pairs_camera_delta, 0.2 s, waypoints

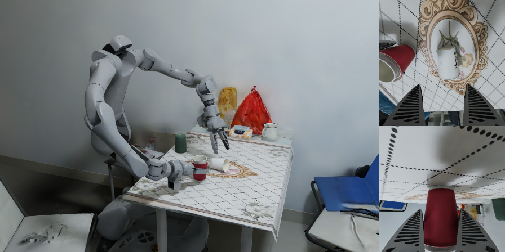R 51 215 1762, 60 7 80, -77 -21 60, 87. L 171 124 1829, 27 96 -3, 62 -15 77, 101. Camera 868, 0 -94 -34

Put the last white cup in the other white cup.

R: position x=+0 y=+0 z=+0 grip=-3 | L: position x=+4 y=+2 z=+2 rotation rx=+2.2 ry=-0.6 rz=+1.8 grip=+1
